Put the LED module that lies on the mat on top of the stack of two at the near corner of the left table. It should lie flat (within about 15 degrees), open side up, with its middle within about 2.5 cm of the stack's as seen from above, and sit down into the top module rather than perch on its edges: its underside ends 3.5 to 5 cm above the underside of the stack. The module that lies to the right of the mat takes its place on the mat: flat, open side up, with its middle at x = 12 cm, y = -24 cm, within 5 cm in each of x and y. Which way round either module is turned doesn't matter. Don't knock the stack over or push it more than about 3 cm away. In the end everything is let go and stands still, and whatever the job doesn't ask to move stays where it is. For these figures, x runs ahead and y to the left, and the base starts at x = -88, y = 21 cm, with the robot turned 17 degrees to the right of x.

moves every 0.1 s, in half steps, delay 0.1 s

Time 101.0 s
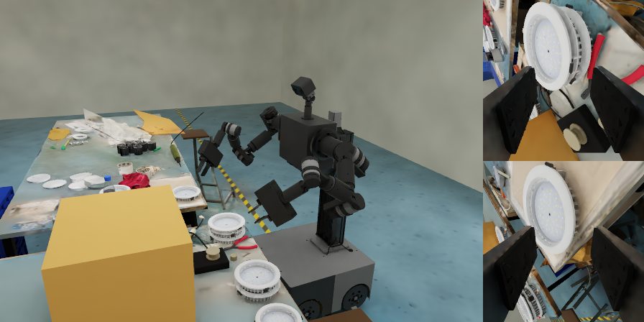C520 R441688708458568440544573552039e495684796 L509678570436566540553575462039e607662567 E500534

hold
hold
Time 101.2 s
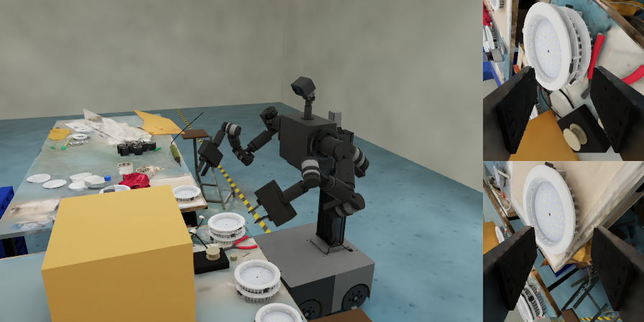C520 R441688708458568440544573552039e495684796 L509678570436566540553575462039e607662567 E500534

done
